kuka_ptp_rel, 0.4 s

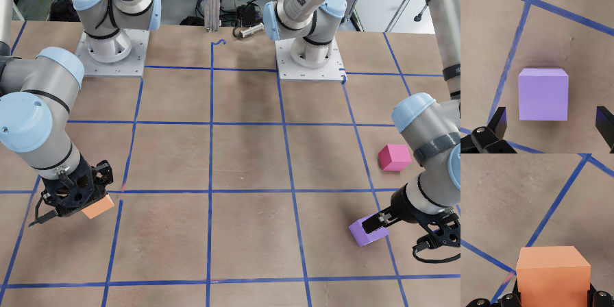R joints 87 -68 95 -118 -90 -37, 617 -277 131, 0 0 -100, 56 -83 0, 53. L joints -76 -121 -86 -62 90 -7, 678 411 105, 0 0 -100, 35 -94 0, 86. Camera 883 -2 795, -50 6 -86, 3 100 6

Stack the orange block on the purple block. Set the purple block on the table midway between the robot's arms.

R: GRIP(12.6)
L: PTP_REL {A1 0.19, A2 -0.06, A3 -0.60, A4 0.89, A5 -0.08, A6 0.63}
L: GRIP(86.0)
